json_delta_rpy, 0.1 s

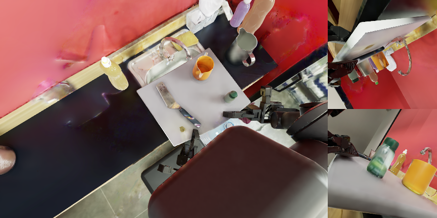R 154 -314 14, 55 83 1, 43 -27 -86, 39. L 164 -139 14, 69 -72 2, -37 -34 86, 38. Camera 163 19 885, 18 -12 -98, -56 -83 0

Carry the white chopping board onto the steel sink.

{"right": {"position": {"x": 0.2, "y": -0.3, "z": -0.1}, "rotation": {"roll": -0.1, "pitch": 0.1, "yaw": 0.1}, "grip": 0.00}, "left": {"grip": 0.00}}
